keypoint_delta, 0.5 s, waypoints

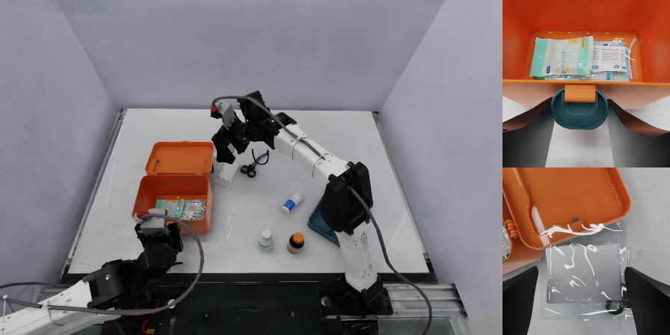R -74 667 522, -75 61 25, 37 8 92, 82. L -228 733 278, -2 33 94, 100 -2 2, 49. Camera 839, 1 83 56, 100 -2 0

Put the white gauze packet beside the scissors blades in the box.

R453464452507491523462477453 L499501499456503499543500501
